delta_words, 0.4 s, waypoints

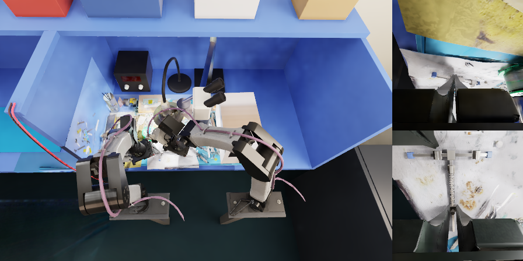R -55 834 324, -34 93 12, 26 -2 96, 10. L -156 840 324, 25 96 9, -34 0 94, 0. Camera 852, 2 89 46, 100 -2 0

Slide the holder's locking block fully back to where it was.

R left 6 up 1 near 1 tipaway 0 close 4 L right 2 up 1 near 1 tipaway 0
